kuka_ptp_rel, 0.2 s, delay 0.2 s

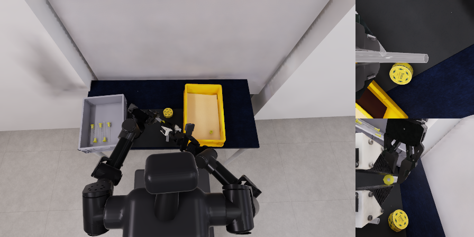R joints -4 -27 42 -100 -62 13 -15, 502 47 185, 71 56 -43, 30 -79 -54, 23. L joints -27 15 -29 -77 115 12 67, 548 92 155, 34 -25 -90, 75 -50 43, 18. Camera 21 -29 1385, 39 -1 -92, -1 -100 1

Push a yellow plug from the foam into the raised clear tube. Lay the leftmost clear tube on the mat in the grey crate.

R: PTP_REL {A1 -0.38, A2 0.35, A3 0.01, A4 0.59, A5 -0.02, A6 0.02, A7 0.21}
R: GRIP(9.0)
L: PTP_REL {A1 0.03, A2 0.08, A3 0.05, A4 0.06, A5 -0.07, A6 0.01, A7 -0.07}
L: GRIP(5.6)
